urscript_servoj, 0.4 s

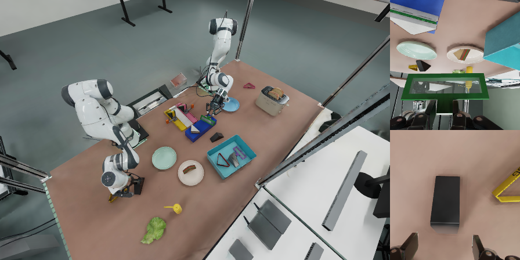R joints -21 1 -4 -145 7 135 17, 372 -678 101, -16 16 -97, -73 -68 0, 69. L joints 12 2 -58 -135 -128 148 -41, 401 25 266, 25 -88 -40, 94 31 -11, 22. Camera 871 -572 1204, -40 38 -83, 68 73 0
servoj([-0.3619, 0.0196, -0.0673, -2.5296, 0.1185, 2.3566, 0.3040]) # right
rq_move(44) # right
servoj([0.2158, 0.0431, -1.0113, -2.3569, -2.2299, 2.5862, -0.7084]) # left
rq_move(189) # left

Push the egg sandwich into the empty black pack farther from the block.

servoj([-0.3622, 0.1223, -0.0658, -2.5070, 0.1415, 2.4372, 0.2817]) # right
rq_move(43) # right
rq_move(254) # left
